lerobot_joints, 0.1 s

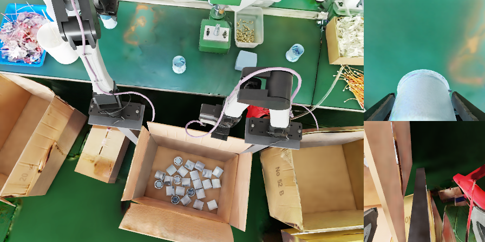R joints 86 112 26 -4 2 2, 19 -116 625, 3 0 -100, 99 -11 3, 90. L joints 12 112 87 -64 0 12, 359 390 814, 0 0 -100, 0 -100 0, 51. Camera -252 17 1702, 24 3 -97, 13 -99 0
{"right_j1.pos": 85.5, "right_j2.pos": 111.7, "right_j3.pos": 25.6, "right_j4.pos": -3.7, "right_j5.pos": 1.7, "right_j6.pos": 1.9, "right_grip.pos": 100, "left_j1.pos": 12.4, "left_j2.pos": 112.2, "left_j3.pos": 86.8, "left_j4.pos": -64.3, "left_j5.pos": -0.1, "left_j6.pos": 12.4, "left_grip.pos": 57}

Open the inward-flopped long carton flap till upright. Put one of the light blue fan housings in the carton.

{"right_j1.pos": 85.7, "right_j2.pos": 103.5, "right_j3.pos": 25.5, "right_j4.pos": -12.2, "right_j5.pos": -0.3, "right_j6.pos": 1.0, "right_grip.pos": 100, "left_j1.pos": 12.4, "left_j2.pos": 110.0, "left_j3.pos": 87.9, "left_j4.pos": -68.7, "left_j5.pos": -0.3, "left_j6.pos": 12.9, "left_grip.pos": 28}
